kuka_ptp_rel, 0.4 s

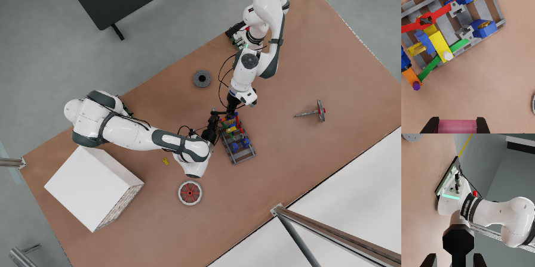R joints -2 15 36 -118 68 106 127, 333 -26 318, -56 76 -33, -40 10 91, 33. L joints -16 -6 -38 -123 -6 140 -101, 362 27 339, 22 -30 -93, 73 -58 36, 34. Camera 547 -258 1466, -16 9 -98, 56 83 -1

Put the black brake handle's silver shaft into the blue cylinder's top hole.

R: PTP_REL {A1 0.12, A2 -0.08, A3 -0.18, A4 0.06, A5 -0.06, A6 -0.03, A7 0.03}
R: GRIP(33.0)
L: GRIP(0.0)
